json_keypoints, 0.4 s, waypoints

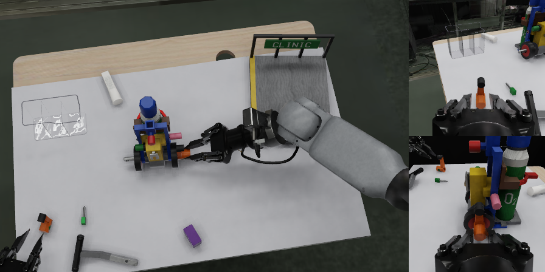R 526 14 31, 5 83 -55, 100 -6 0, 21. L 378 362 62, 80 -31 -52, -37 -93 -2, 31. Camera 107 29 1270, 35 -5 -94, -14 -99 0
{"right": {"points": [519.2, -85.5, 96.7, 505.2, 15.7, 30.6, 546.0, 13.1, 30.7]}, "left": {"points": [281.8, 398.4, 124.7, 368.2, 338.0, 62.0, 387.0, 385.0, 62.9]}}

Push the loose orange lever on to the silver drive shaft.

{"right": {"points": [519.4, -85.5, 96.9, 515.8, 15.1, 30.8, 535.7, 13.8, 30.8]}, "left": {"points": [315.2, 383.1, 102.6, 401.6, 323.1, 39.8, 420.1, 369.2, 40.8]}}
